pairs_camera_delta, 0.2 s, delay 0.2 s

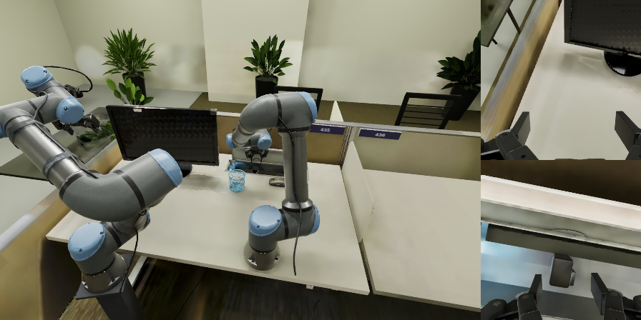R 96 3 1514, 3 69 72, 100 -4 0, 54. L -632 -111 1016, -8 44 89, 99 -7 12, 88. Camera 921, 0 -82 -57

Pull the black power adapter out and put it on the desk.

R: position x=-5 y=+19 z=+5 rotation rx=-1.2 ry=+8.3 rz=+8.6 grip=+1
